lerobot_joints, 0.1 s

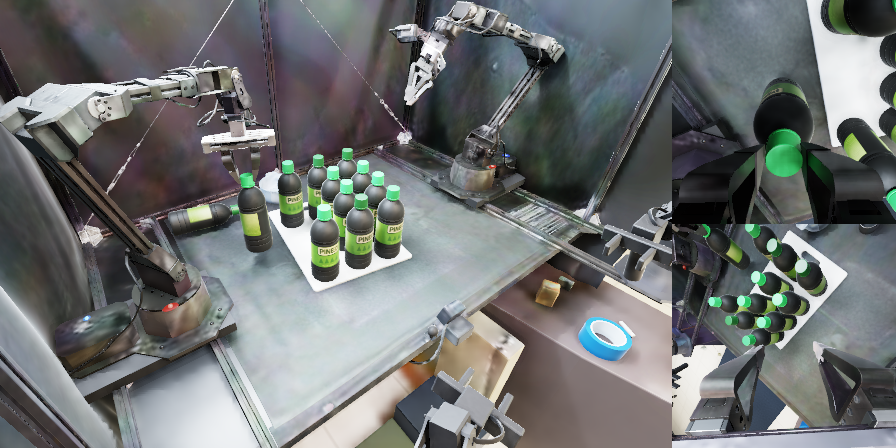R joints -10 -35 18 0 71 51, 46 -182 346, 9 57 -82, 52 -73 -44, 56. L joints 31 -17 23 -6 86 -35, 115 237 225, -10 0 -99, -40 -91 4, 28. Camera -570 479 604, 66 -47 -59, -58 -82 0
{"right_j1.pos": -9.6, "right_j2.pos": -35.4, "right_j3.pos": 18.5, "right_j4.pos": 0.4, "right_j5.pos": 71.2, "right_j6.pos": 50.5, "right_grip.pos": 84, "left_j1.pos": 31.4, "left_j2.pos": -16.8, "left_j3.pos": 22.9, "left_j4.pos": -5.7, "left_j5.pos": 86.3, "left_j6.pos": -34.5, "left_grip.pos": 42}

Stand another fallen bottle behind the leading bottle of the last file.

{"right_j1.pos": -9.6, "right_j2.pos": -35.4, "right_j3.pos": 18.5, "right_j4.pos": 0.4, "right_j5.pos": 71.2, "right_j6.pos": 50.5, "right_grip.pos": 84, "left_j1.pos": 24.9, "left_j2.pos": -12.8, "left_j3.pos": 17.8, "left_j4.pos": -2.8, "left_j5.pos": 85.3, "left_j6.pos": -15.8, "left_grip.pos": 0}
